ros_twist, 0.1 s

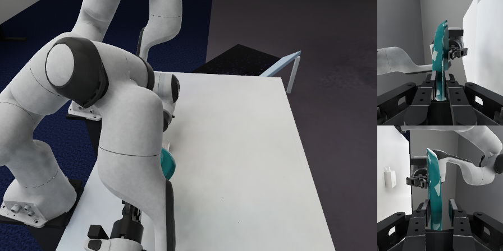R 298 -274 166, -2 99 12, -2 -13 99, 26. L 297 -85 152, 1 -99 14, 4 -14 -99, 9. Camera 482 -734 792, -7 76 -65, 100 10 0

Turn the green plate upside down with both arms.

right_twist: {linear: {x: 0.002, y: 0.015, z: -0.012}, angular: {x: -0.56, y: -0.02, z: -0.01}}
right_gripper: {position: 0.026}
left_twist: {linear: {x: 0.001, y: -0.001, z: -0.013}, angular: {x: 0.00, y: 0.00, z: 0.00}}
left_gripper: {position: 0.000}
